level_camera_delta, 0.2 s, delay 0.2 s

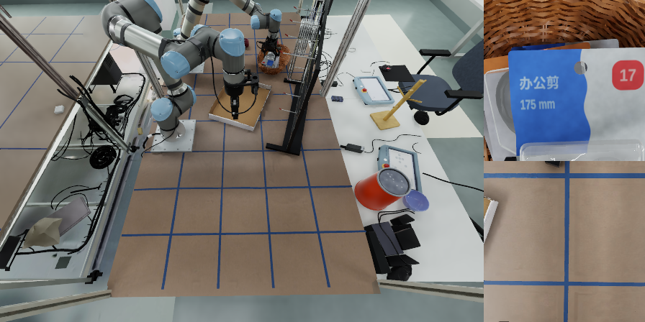R -35 640 608, 0 100 0, 2 0 -100, 88. L 206 928 1429, -2 100 5, -92 -3 39, 82. Camera 997, -1 87 48, 100 1 0

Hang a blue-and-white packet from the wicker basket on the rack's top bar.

R500500500 L501455500500500500460
